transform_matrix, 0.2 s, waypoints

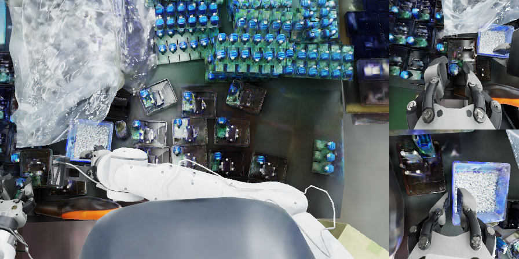R 305 251 33, 23 56 -80, 97 -15 17, 13. L 256 384 128, 79 0 -62, 0 -100 0, 26. Camera 189 -17 1010, 18 -1 -98, -7 -100 0
right matrix: 0.022 0.974 0.225 0.305 0.814 -0.148 0.561 0.251 0.580 0.171 -0.796 0.033; gripper: 0.013
left matrix: 0.616 -0.003 0.788 0.256 -0.001 -1.000 -0.002 0.384 0.788 0.000 -0.616 0.128; gripper: 0.026

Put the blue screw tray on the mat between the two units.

right matrix: 0.032 0.972 0.234 0.305 0.814 -0.161 0.558 0.251 0.580 0.173 -0.796 0.033; gripper: 0.000
left matrix: 0.616 -0.002 0.788 0.256 -0.002 -1.000 -0.001 0.384 0.788 0.000 -0.616 0.128; gripper: 0.000
